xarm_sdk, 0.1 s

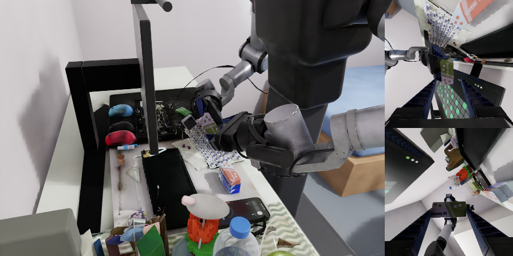R 268 50 156, 38 92 7, -51 27 -82, 83. L 265 95 173, 20 -87 -44, 84 39 -39, 62. Camera 500 722 574, -22 -83 -51, -97 25 1
right.set_servo_cartesian([268.3, 50.2, 155.8, -84.8, 34.9, -19.3])
right.set_gripper_position(681)
left.set_servo_cartesian([264.8, 95.0, 173.4, -138.8, 54.2, 150.3])
left.set_gripper_position(514)

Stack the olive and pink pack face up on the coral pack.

right.set_servo_cartesian([269.5, 49.0, 154.9, -84.4, 35.1, -19.7])
right.set_gripper_position(350)
left.set_servo_cartesian([265.0, 93.0, 174.1, -138.6, 54.3, 150.4])
left.set_gripper_position(516)
